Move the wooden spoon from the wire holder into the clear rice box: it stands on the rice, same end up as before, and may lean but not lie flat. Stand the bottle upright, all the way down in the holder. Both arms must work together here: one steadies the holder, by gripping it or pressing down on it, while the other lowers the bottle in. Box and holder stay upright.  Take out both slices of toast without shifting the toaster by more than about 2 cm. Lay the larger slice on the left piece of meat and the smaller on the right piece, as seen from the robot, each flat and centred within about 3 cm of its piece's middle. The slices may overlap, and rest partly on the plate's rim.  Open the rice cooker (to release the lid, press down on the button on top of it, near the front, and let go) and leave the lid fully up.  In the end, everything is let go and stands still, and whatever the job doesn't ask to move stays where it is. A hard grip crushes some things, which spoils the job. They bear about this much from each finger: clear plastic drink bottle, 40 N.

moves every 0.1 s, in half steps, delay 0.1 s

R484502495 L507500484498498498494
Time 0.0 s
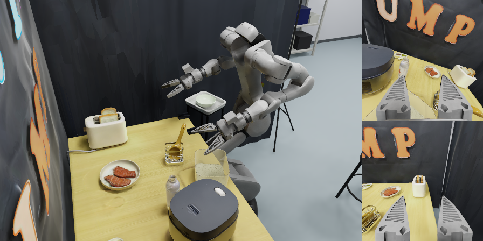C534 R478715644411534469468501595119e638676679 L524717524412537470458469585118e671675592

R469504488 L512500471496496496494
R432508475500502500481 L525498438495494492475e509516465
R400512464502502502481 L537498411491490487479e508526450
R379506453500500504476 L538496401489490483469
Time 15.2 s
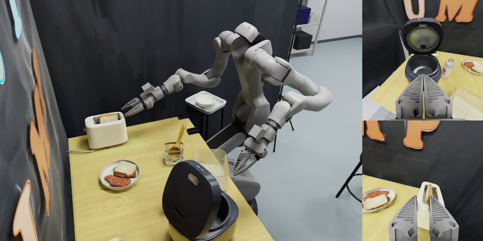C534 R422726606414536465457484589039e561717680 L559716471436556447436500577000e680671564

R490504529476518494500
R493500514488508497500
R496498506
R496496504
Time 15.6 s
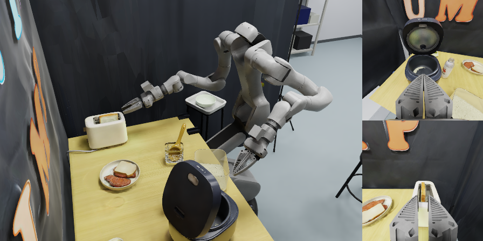C534 R420727611412535469466499594033e567718673 L559716471436556447436500577000e680671564

R496496502
R496496502
R498494502
R498496502
hold
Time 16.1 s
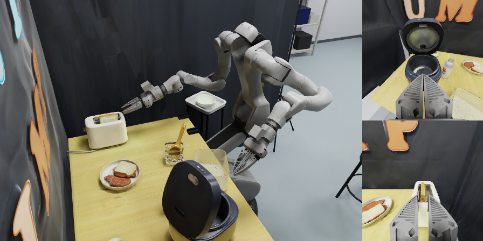C534 R420727611412535469466499594033e567718673 L559716471436556447436500577000e680671564

hold
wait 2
R483506493
R465512485
R448512478
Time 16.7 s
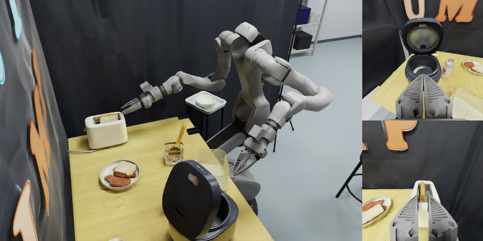C534 R418728611412535469467500594033e565718672 L559716471436556447436500577000e680671564

R438514471
R446510476
R459502481
R479498488
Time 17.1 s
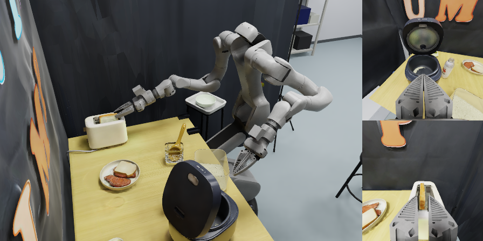C534 R408732608412535469467500594033e558718669 L559716471436556447436500577000e680671564

R493496491
R497496492502500502467
R499496492502500502467
R498496496500500500487
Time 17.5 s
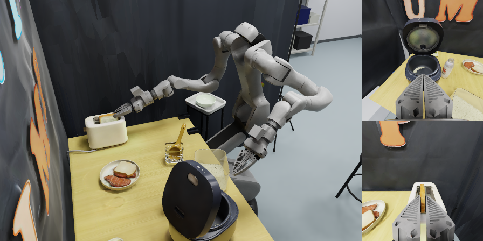C534 R406732607412535469467500594014e556718667 L559716471436556447436500577000e680671564

R498496496500500500487
R500498496500500500487
hold
hold
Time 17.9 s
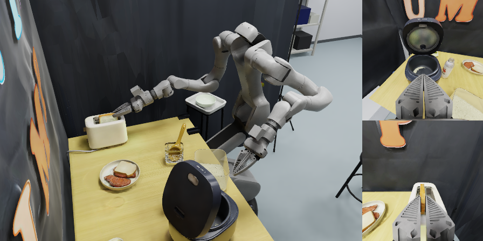C534 R405732606411535469467500594014e555717667 L559716471436556447436500577000e680671564

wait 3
R500484500
R500468500
R498440502
R496418506
R496402504
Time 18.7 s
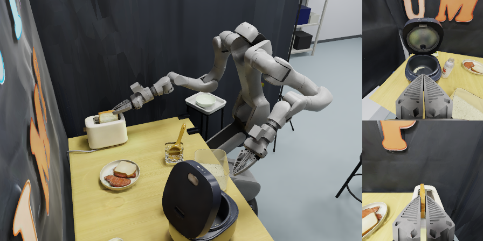C534 R406724606412535469467499594014e553717665 L559716471436556447436500577000e680671564

R496394502
R504406474512490505490
R510418445524480506490
R521452409539468511490
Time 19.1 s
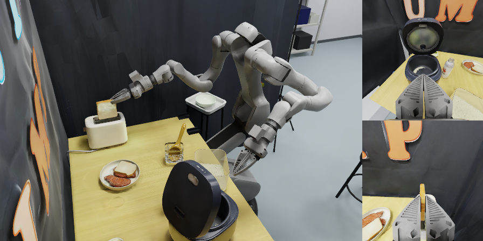C534 R407706602413536467462494592014e542714662 L559716471436556447436500577000e680671564

R525476388549458516490
R520492389555456518490e389442558
R514486397554456522490e380422549
R510486400550456524490
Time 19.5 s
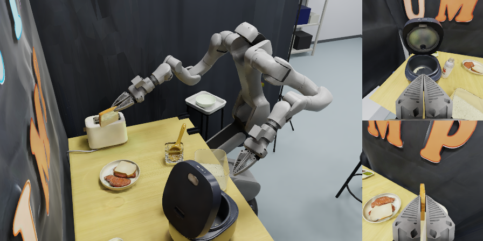C534 R416705576422542454438461568014e524705668 L559716471436556447436500577000e680671564

R508490398548456526490
R504496396542456529490
R502504394540454529490
R504522396536456529490
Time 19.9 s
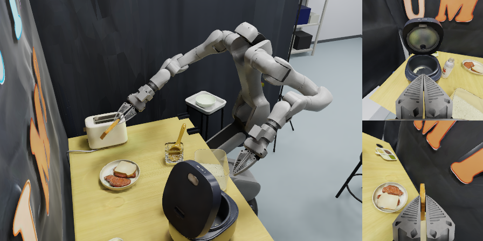C534 R422711553433549445430433525014e505689672 L559716471436556447436500577000e680671564

R504528398532458528490
R514550399528460524490
R514558401524460524490
R519572405524462522490
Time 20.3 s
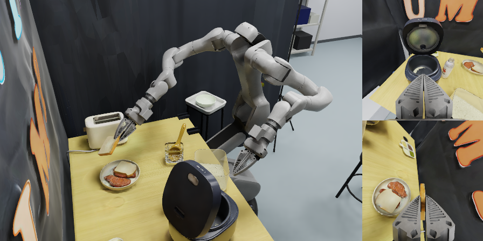C534 R425724534441552438442419487014e498678666 L559716471436556447436500577000e680671564

R521578407524462522490
R522570415521466520490
R522562425517470515490
R518542445511478509490
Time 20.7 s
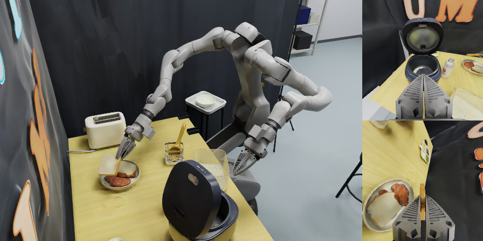C534 R428740518449555434461417461014e498677654 L559716471436556447436500577000e680671564

R513526465508486507490
R507512483502494504490
R507504492
R504504498
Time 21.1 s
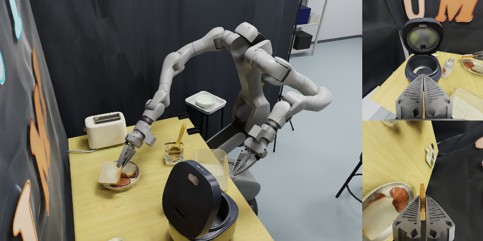C534 R430745512452555432469417454014e500677648 L559716471436556447436500577000e680671564

R504504498
R504504498
R504504498
hold
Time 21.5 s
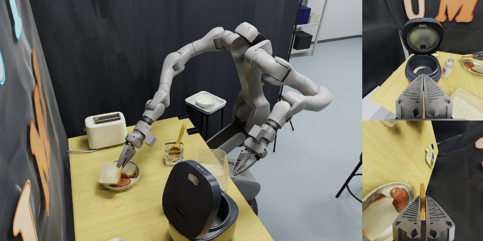C534 R430745512452555432469417454014e500677648 L559716471436556447436500577000e680671564

hold
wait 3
R502510500
R502522500
R504538500
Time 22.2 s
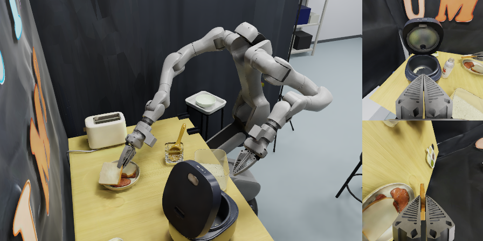C534 R430746512452555432469417454014e500678648 L559716471436556447436500577000e680671564

R506546500
R510544503
R510538503
R510532507502500498514
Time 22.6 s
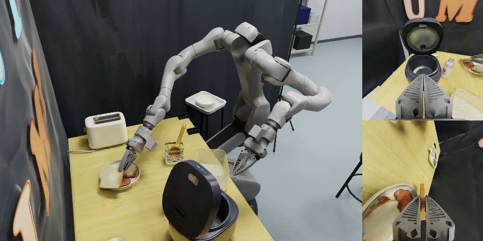C534 R430753512452555432469416455014e503681646 L559716471436556447436500577000e680671564

R511532511502500498513
R513534515502500500524
R512540521502500500515
R516530529502500500511
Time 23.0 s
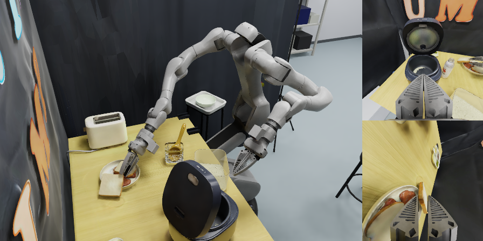C534 R433759513452555432468417455033e504684647 L559716471436556447436500577000e680671564

R517520535502500500506
R517512539
R517508541
R513506537
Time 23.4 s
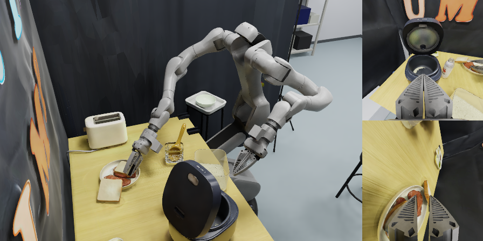C534 R437761518453556431468417454041e504685653 L559716471436556447436500577000e680671564

R510506533
R504506520
R499506512
R497506508
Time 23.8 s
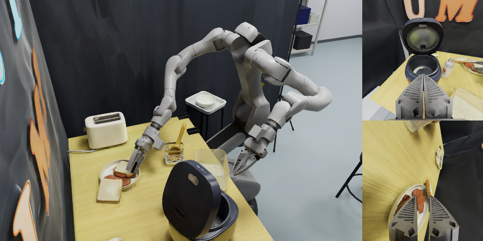C534 R439761522453556432468417454041e503685658 L559716471436556447436500577000e680671564

R497506508
R497506508
R498504504
hold
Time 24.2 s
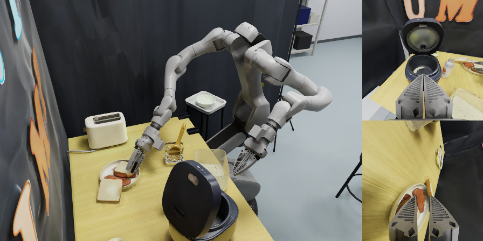C534 R439762523453556432468417454041e502685658 L559716471436556447436500577000e680672564

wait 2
R502486504 L485504511498502502500
R505470508 L470508522496504502500
R508440533498496496500 L438514549492512505500
R510418555496494494500 L415520566485518507500
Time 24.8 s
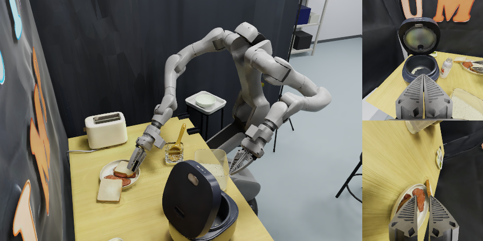C534 R441759525454557432468418453041e501683662 L554718474435554447438502579000e679673563

R505424589497490488500 L400522575485520507500
R506440611495484482500 L394524574483522507500e490516443
R503446623496482478505 L387526560480520500500e467542409
R505446623498484478505 L382528549477518492500
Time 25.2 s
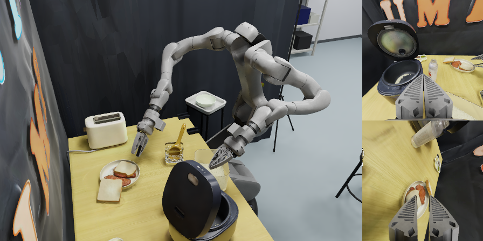C534 R445748543467560427463421451041e498673683 L533723489425545451449509586000e675678557

R505444621500484480500e531462601 L371524538471516486514
R507446619500484480500e534468585 L370522528469514484506
R515462619502484480500 L372520518469512482507
R510458613503484482500 L379522511469508482500
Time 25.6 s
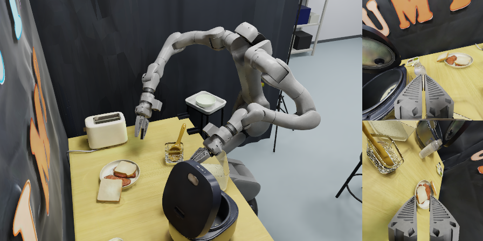C534 R449739567486564425457428446044e503665702 L509731498425545451461530587006e655694536

R504448605503486484500 L379520505469506484500
R504448605503486484500 L379522505471504482500
R507452599503486486505 L375524505471504480510
R505454591505486488505 L371524506471504480510
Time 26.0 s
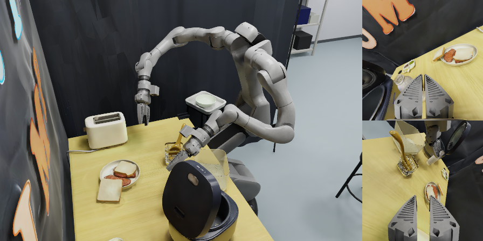C534 R452733589503568427453436439045e506660710 L486740503429546446472552581008e622706525

R503462566505490492500 L369524506471502480514
R501468546502494496500e504502504 L369526508474502478510
R500478526e504506502 L375524511476504478514
R507498517500496496500 L383520509477504480510
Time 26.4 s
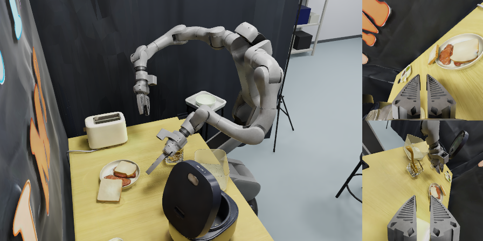C534 R452726602511570429454441434047e507658712 L462749507435547440485570570024e588707526

R506498506 L397518508481502483514
R504494498 L405516511483502483510
R504494498 L413516515485504485512
R502494498 L417512516487504487508
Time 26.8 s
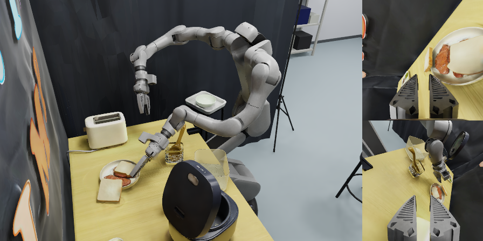C534 R453727604512570430453442434048e507659711 L443756509441548435498580560039e562699533

R502494498 L437508511491502491507
R504494496 L453500510494502494500
R502496498 L475498508
L488494505
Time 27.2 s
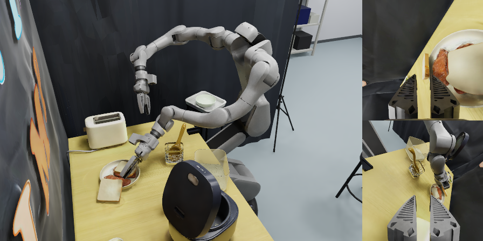C534 R453727603513570430454441434048e507659711 L432759511443548433505583555046e549690539

L496498504
L498500504
L498500504
L498500504
hold
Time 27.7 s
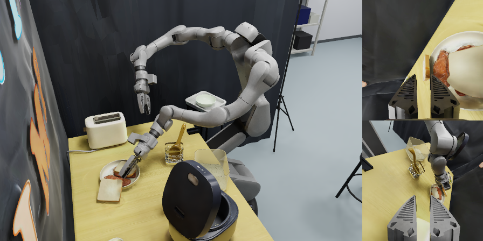C534 R453726603513570429454441433048e507659711 L431758511443548433505583555046e547689540

hold
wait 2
L500510496500502500500
L500518494500504502500
L497522482498504500500
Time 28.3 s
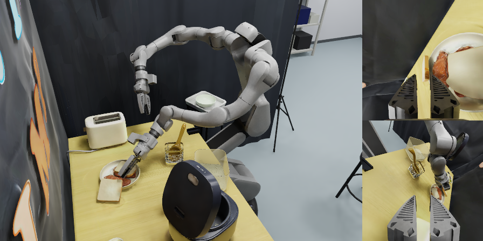C534 R453726603513570429454441433048e507659711 L431759511442547434505583555046e547689540

L492524479
L486516473
L480512476
L481510481
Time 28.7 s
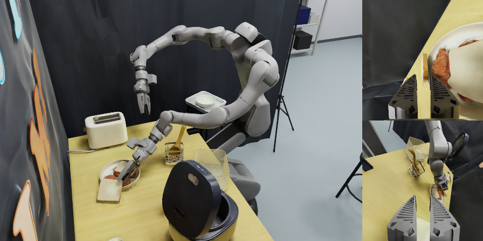C534 R453726603513570429454441433048e507659711 L429763507441547434506584555046e547688539

L485506485
L491502491
L496500498
L498500500500500500460
